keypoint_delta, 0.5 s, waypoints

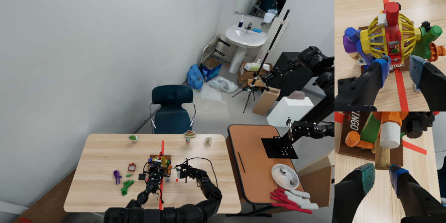R 62 1176 419, -75 50 44, 3 -64 77, 15. L -62 1084 390, 13 64 75, 98 1 -17, 23. Camera 1273, -1 78 62, 100 1 0

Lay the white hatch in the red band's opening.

R500500500500490511499509488 L531548477504535461489535466
